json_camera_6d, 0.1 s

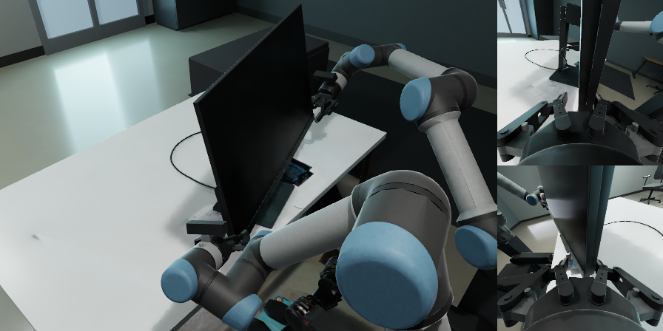R 236 -183 1522, -57 79 -21, -66 -28 70, 54. L -41 180 1053, 33 -17 93, 94 -2 -34, 54. Camera 950, 0 -79 -61
{"right": {"position": [0.236, -0.183, 1.522], "rotation": [-0.494, -0.539, -0.683, -0.656, -0.284, 0.699], "gripper": 0.054}, "left": {"position": [-0.041, 0.180, 1.053], "rotation": [-0.080, -0.985, -0.151, 0.940, -0.024, -0.339], "gripper": 0.054}}

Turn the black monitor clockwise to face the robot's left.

{"right": {"position": [0.262, -0.178, 1.499], "rotation": [-0.491, -0.553, -0.673, -0.651, -0.282, 0.705], "gripper": 0.054}, "left": {"position": [-0.074, 0.170, 1.055], "rotation": [-0.030, -0.988, -0.153, 0.917, 0.034, -0.398], "gripper": 0.054}}
